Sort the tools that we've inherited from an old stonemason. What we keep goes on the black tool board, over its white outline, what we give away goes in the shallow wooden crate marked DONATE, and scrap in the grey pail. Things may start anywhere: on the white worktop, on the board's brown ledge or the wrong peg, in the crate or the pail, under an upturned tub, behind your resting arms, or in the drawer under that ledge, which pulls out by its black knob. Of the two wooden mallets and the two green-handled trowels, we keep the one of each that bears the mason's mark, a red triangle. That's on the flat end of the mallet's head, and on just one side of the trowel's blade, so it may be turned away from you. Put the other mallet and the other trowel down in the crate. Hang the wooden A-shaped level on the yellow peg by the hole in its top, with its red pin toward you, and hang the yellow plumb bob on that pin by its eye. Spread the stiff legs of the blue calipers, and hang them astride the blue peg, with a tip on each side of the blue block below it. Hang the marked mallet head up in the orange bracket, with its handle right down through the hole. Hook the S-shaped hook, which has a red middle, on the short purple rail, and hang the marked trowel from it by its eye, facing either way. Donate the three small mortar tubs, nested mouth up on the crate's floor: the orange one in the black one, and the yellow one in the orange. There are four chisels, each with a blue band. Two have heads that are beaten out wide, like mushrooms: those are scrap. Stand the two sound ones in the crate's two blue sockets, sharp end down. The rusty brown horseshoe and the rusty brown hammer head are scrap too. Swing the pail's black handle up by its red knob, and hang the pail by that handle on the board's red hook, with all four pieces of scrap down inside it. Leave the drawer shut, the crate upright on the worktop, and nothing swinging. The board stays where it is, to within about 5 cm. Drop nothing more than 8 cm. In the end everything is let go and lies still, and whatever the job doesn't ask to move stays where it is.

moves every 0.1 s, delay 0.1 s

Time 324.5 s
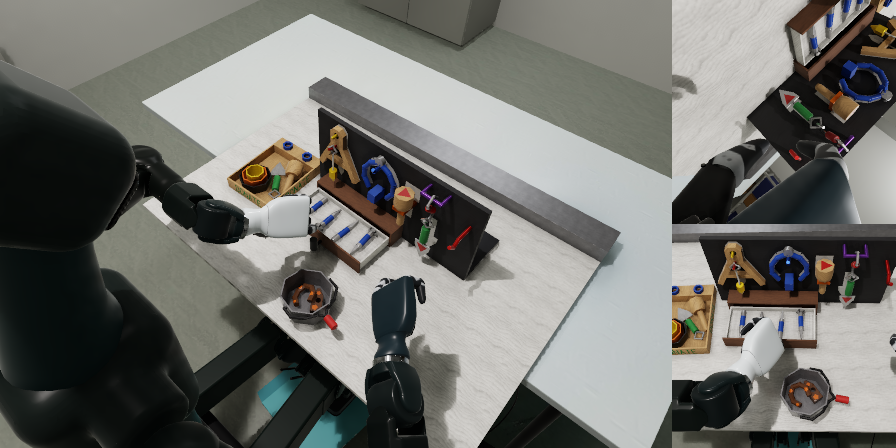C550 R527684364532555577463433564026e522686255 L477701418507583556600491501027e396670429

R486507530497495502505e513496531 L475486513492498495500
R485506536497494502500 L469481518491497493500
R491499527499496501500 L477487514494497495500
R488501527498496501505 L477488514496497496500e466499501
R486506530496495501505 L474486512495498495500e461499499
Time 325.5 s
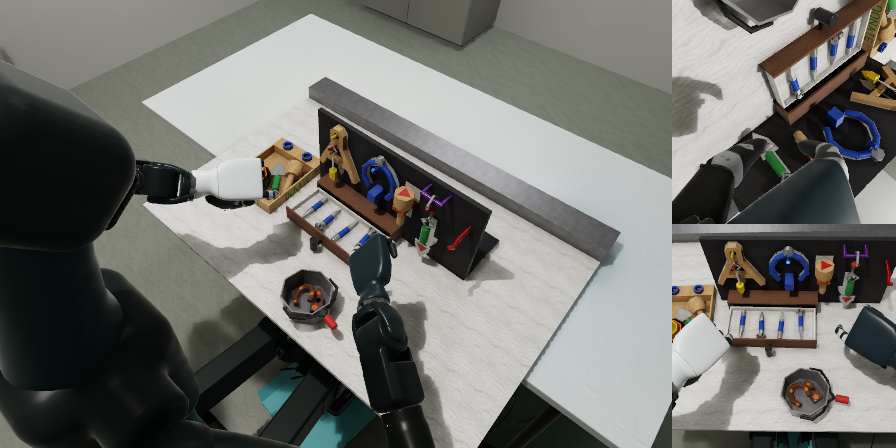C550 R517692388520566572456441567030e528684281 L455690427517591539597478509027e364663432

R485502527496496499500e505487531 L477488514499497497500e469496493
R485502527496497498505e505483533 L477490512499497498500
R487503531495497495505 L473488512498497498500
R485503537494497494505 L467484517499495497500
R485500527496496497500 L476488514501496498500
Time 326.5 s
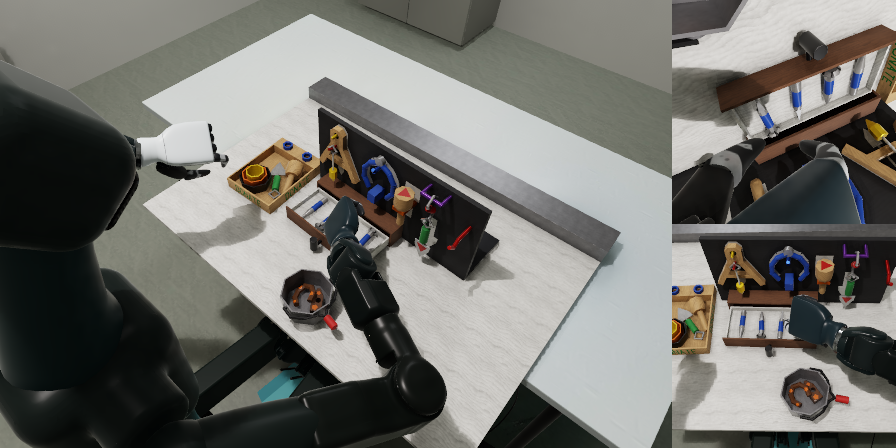C550 R505702414524578557444463574033e526673314 L432676439519591538594471520027e335647422

R482507529493499491500e485479541 L472487513500495501500
R481510533492499489500e480475547 L467482517502494502500
R478505537493499487500 L467484517502494503500
R481503537494500486500 L471487515502495504500
R480504528494499489500 L478490511502496504500
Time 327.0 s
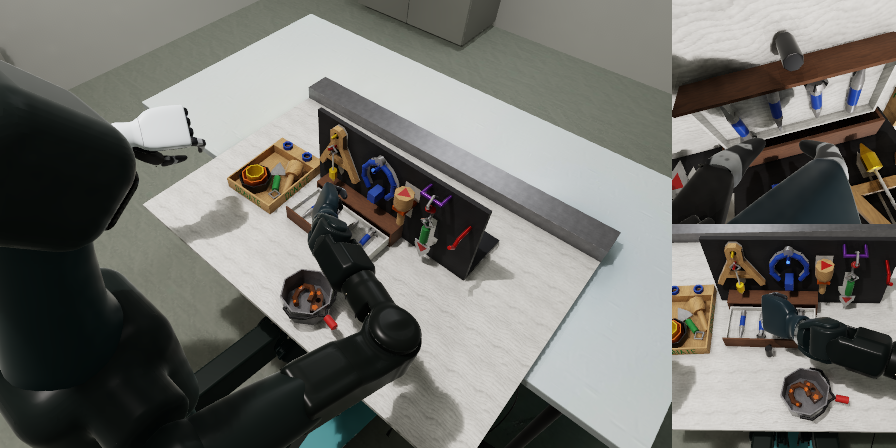C550 R500708427538580546440482578033e518666332 L419670444515591539593474527027e326634415

R482506522495499490500e473483533 L488495507501497502500
R488507518495501490500e475484529 L496498503
R492505517496501490500
R491500512499500494500
R494504507499499497500
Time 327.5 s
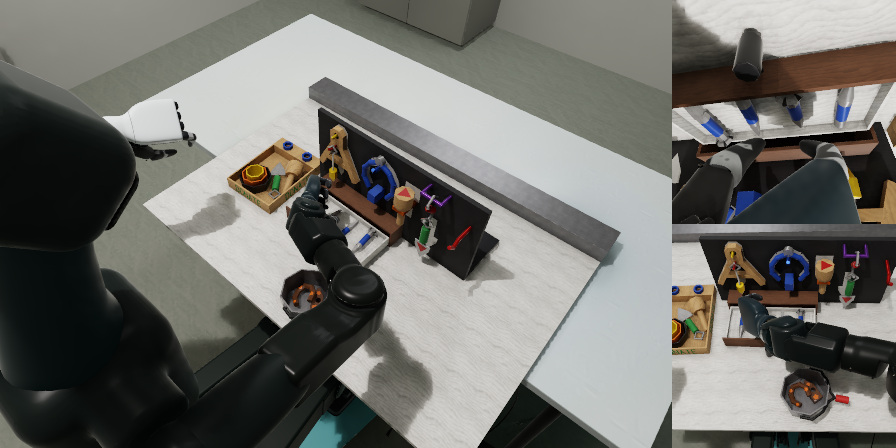C550 R495712435550577539440499580033e507661345 L415669446511591540592476530027e323628412

R499507504e494495506
R502508503499500498500e495494505
R501505504
R500504505
R499506504
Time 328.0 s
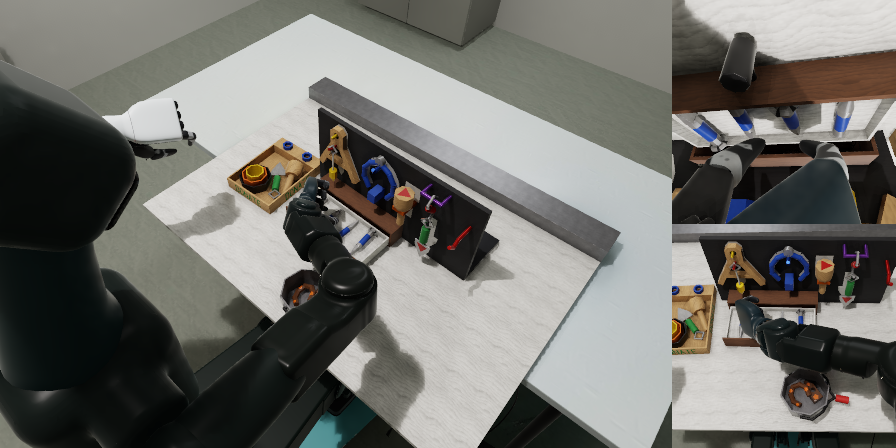C550 R495715437553576538440502580033e504660348 L415669446511591540592476530028e323628412

R500506502500501499500
R499504501
R499502501
Re499496501
Re500496501
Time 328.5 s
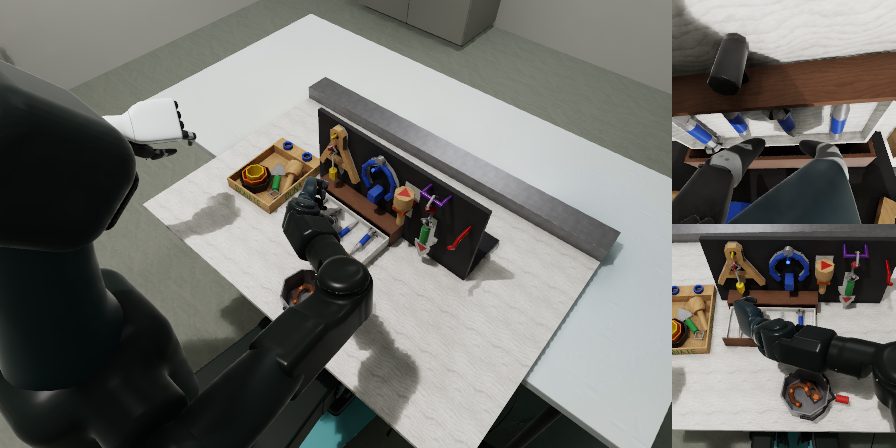C550 R495716438554575538440502580033e503661349 L415669446511591540592476530028e323628412

hold
R499497502
hold
hold
hold
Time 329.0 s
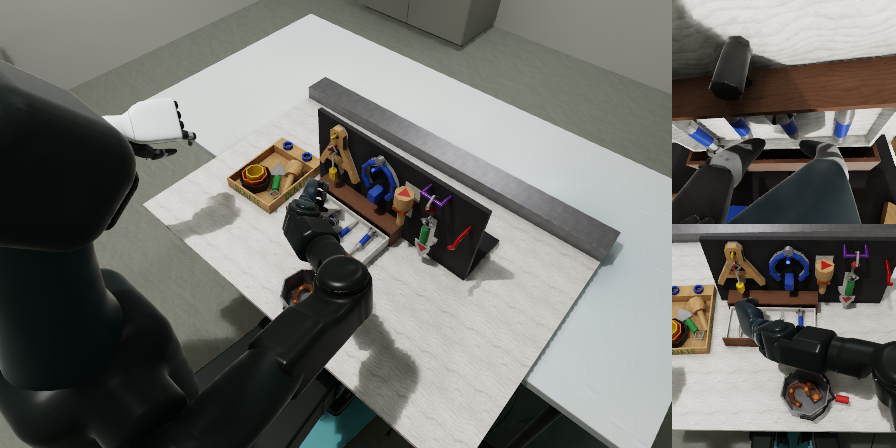C550 R495717437554575537440503580033e503660349 L415669446511591540592476530028e323628412

hold
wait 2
R501506501
R502511502
R502514501
R501514501
